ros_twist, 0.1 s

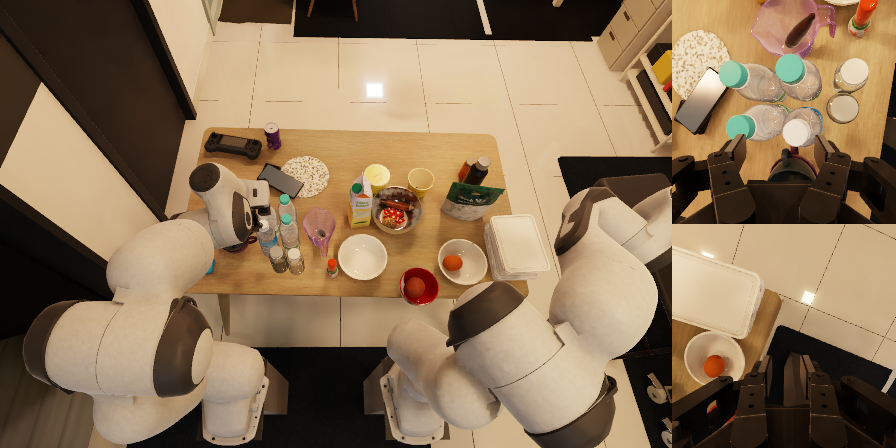R 242 -635 364, 1 -1 -100, -93 -37 0, 26. L 438 196 271, 26 -16 -95, -97 -10 -24, 58. Camera -97 -11 1257, 45 -2 -89, 0 -100 2

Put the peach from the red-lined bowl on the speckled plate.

right_twist: {linear: {x: 0.000, y: 0.000, z: 0.000}, angular: {x: 0.00, y: 0.00, z: 0.00}}
right_gripper: {position: 0.026}
left_twist: {linear: {x: -0.024, y: -0.142, z: 0.014}, angular: {x: 0.03, y: 0.07, z: 0.32}}
left_gripper: {position: 0.058}
